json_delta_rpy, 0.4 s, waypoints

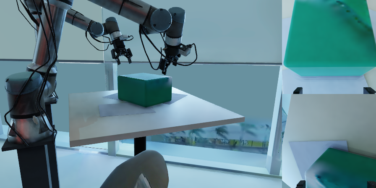R 655 -143 207, 20 54 -82, -84 -34 -43, 88. L 519 210 212, 18 -39 -90, -93 -36 -2, 87. Camera 131 -1109 331, 34 91 -23, 94 -35 0

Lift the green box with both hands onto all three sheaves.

{"done": true}
